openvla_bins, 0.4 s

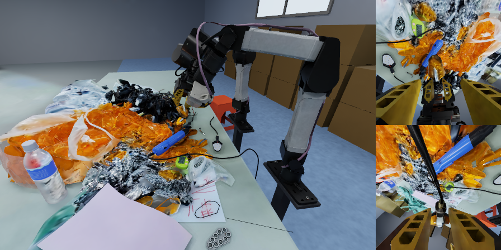R -25 -82 713, -32 95 3, 89 29 36, 30. L 0 -86 620, -48 64 60, -88 -36 -32, 72. Camera 503, -1 -87 -49

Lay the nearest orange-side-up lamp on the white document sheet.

128 128 128 128 127 128 52 128 128 128 128 128 128 191
